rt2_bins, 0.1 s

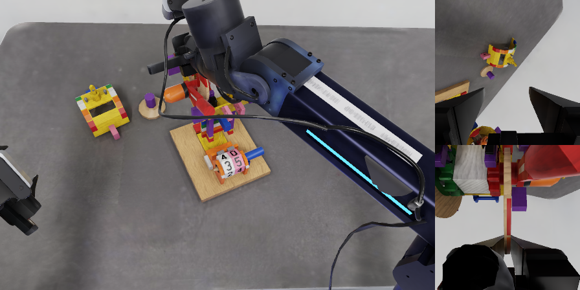R 426 39 318, 78 37 -51, -43 90 0, 5. L 244 310 227, 81 -1 -59, 48 59 65, 58. Camera 8 -2 700, 51 -2 -86, 0 -100 2

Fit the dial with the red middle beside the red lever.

0 128 128 125 128 128 128 255 128 128 128 128 128 128 82
